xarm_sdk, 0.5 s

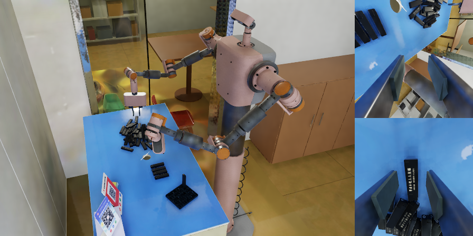R 530 -411 42, 0 0 -100, -95 30 0, 34. L 510 140 220, -34 -64 -69, -14 -69 71, 30. Camera 825 1243 1141, -28 -78 -56, -94 34 0
right.set_servo_cartesian([529.7, -411.2, 41.8, -179.8, 0.1, -107.8])
right.set_gripper_position(375)
left.set_servo_cartesian([509.5, 140.0, 219.6, 134.0, 8.3, -20.3])
left.set_gripper_position(322)

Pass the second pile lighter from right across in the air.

right.set_servo_cartesian([532.4, -408.1, 33.5, -179.7, 0.2, -106.9])
right.set_gripper_position(366)
left.set_servo_cartesian([509.6, 140.1, 219.7, 134.0, 8.3, -20.2])
left.set_gripper_position(321)
